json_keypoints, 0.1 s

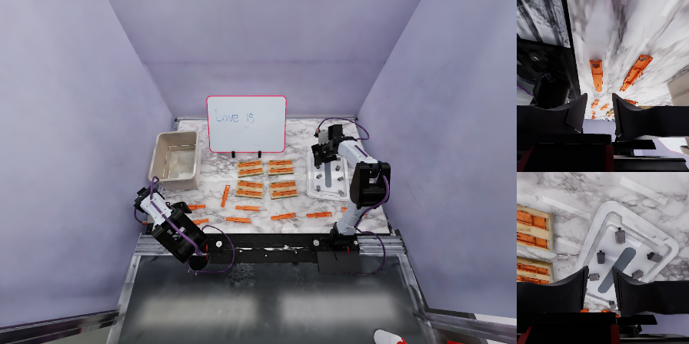R 391 -282 74, 39 17 -91, 34 -94 -3, 50. L 106 356 59, 2 -15 -99, 98 19 -1, 53. Camera -169 40 957, 49 0 -87, -1 -100 0
{"right": {"points": [344.3, -301.8, 182.8, 378.7, -248.9, 75.0, 402.7, -314.6, 73.1]}, "left": {"points": [103.6, 373.6, 178.0, 141.4, 362.3, 59.0, 69.9, 348.7, 59.8]}}

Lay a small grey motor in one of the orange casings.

{"right": {"points": [348.7, -301.3, 185.1, 385.3, -250.0, 77.2, 409.8, -315.4, 77.0]}, "left": {"points": [101.9, 373.0, 174.1, 140.2, 358.4, 55.7, 68.8, 345.4, 56.4]}}
